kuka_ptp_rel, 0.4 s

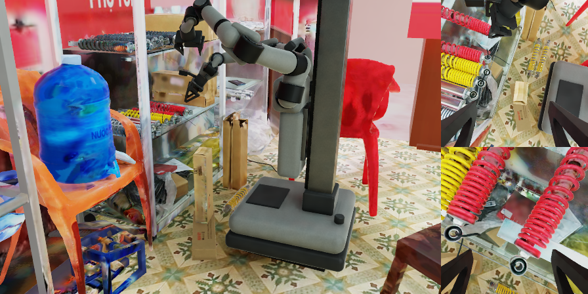R joints -81 48 -68 -94 100 43 18, 540 -134 587, 58 22 -79, 39 -92 4, 75. L joints -102 59 -51 -99 53 56 -75, 406 83 836, 15 -59 -79, -97 -25 0, 68. Camera -362 1679 1071, 35 -87 -34, -93 -37 0

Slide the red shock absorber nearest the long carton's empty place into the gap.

R: PTP_REL {A1 -4.19, A2 -3.21, A3 -5.83, A4 7.54, A5 3.87, A6 -4.49, A7 -0.95}
R: GRIP(67.5)
L: GRIP(70.2)
